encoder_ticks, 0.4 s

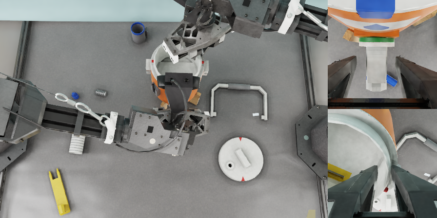R joints -19 14 -8 -2 86 37, 163 -78 212, 0 0 -100, 52 -85 0, 14. L joints -6 33 -16 30 78 -103, 50 -34 94, 49 0 -87, -1 -100 -1, 43. Camera -145 -12 810, 28 1 -96, 2 -100 0
1835,2204,1952,2025,3029,2469,14,1984,2419,1863,2387,2937,877,43

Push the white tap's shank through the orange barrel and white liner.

1829,2206,1949,2022,3030,2475,14,1970,2416,1870,2385,2929,870,43
